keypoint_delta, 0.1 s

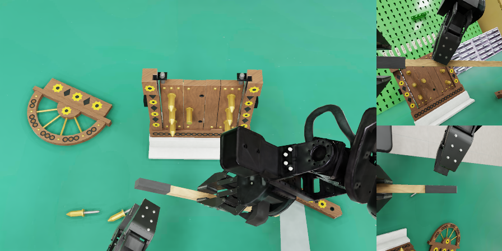R 31 646 252, -71 69 12, 8 -9 99, 12. L -64 619 216, 38 6 92, -42 90 12, 35. Camera 832, 0 86 50, 100 0 0

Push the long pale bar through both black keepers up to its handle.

R500500500501499512499501488 L503499510499505500503497499
